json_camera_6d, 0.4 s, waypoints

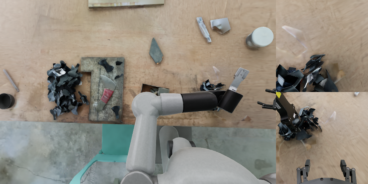R 649 27 671, -53 -35 77, 57 -82 2, 69. L 471 30 762, 41 -4 91, 82 46 -35, 35. Camera 855, -8 -4 -100
{"right": {"position": [0.649, 0.027, 0.671], "rotation": [-0.630, -0.450, -0.633, 0.570, -0.822, 0.017], "gripper": 0.069}, "left": {"position": [0.471, 0.030, 0.762], "rotation": [0.406, -0.888, -0.217, 0.817, 0.459, -0.348], "gripper": 0.035}}

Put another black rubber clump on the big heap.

{"right": {"position": [0.649, 0.027, 0.671], "rotation": [-0.630, -0.450, -0.633, 0.570, -0.821, 0.016], "gripper": 0.069}, "left": {"position": [0.438, 0.023, 0.669], "rotation": [0.388, -0.883, -0.263, 0.796, 0.465, -0.388], "gripper": 0.028}}
